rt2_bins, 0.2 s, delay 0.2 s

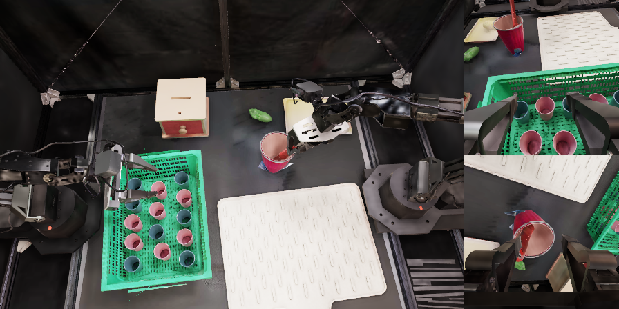R 88 -168 191, 5 38 -92, -40 85 33, 53. L 27 192 179, 4 -87 -50, -100 0 -8, 53. Camera -305 1 968, 45 0 -90, -5 -100 -2

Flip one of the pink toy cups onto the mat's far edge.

0 128 128 128 128 128 128 0 121 132 119 166 108 95 0
